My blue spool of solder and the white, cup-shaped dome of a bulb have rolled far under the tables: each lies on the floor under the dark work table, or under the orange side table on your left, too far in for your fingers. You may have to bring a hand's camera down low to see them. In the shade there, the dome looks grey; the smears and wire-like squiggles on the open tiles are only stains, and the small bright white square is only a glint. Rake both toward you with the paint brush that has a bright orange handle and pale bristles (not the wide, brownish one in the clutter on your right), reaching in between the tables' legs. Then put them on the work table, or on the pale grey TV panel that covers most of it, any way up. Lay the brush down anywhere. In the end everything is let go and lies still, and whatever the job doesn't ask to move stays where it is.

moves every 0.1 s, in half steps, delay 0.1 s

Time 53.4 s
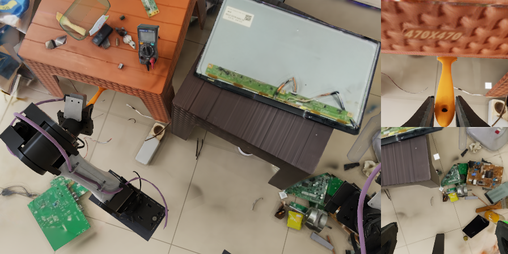C575 R586688267524589538583501444090 L417766344522555581597496476019

L475546487504494498500
L471574482500488489500
L460598502497480477500
L451604523499476472500
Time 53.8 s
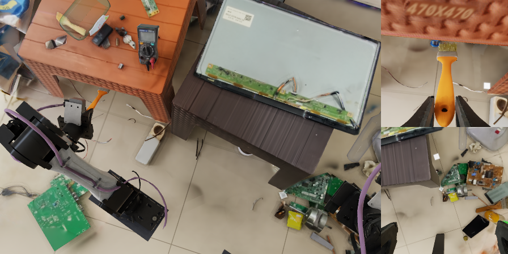C575 R586688267524589538583501444090 L415775342522555581598491480019

L442608547507476475500
L442608557513476479500
L459600563527488491500
L478590566537498500500
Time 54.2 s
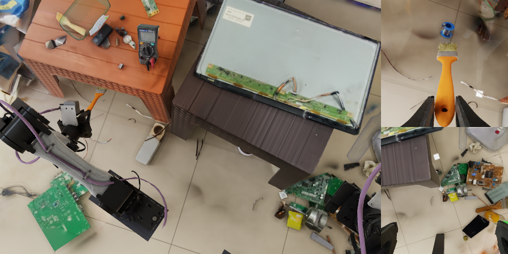C575 R586688267524589538583501444090 L407796348519552583597477492019

L511564556549516514500
L532542545558528523500
L551524524556532529500
L560520509552534530500
